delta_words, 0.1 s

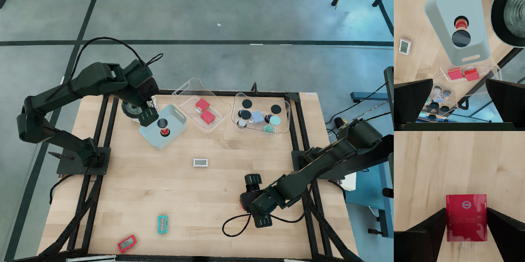R 209 883 91, -34 94 -5, -13 0 99, 48. L -159 678 403, 38 91 17, -44 2 90, 73. Camera 935, 1 91 41, 100 -1 0

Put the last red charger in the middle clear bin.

R left 26 up 8 away 8 tipnear 1 cw 1 tipleft 1 close 43 L open 1
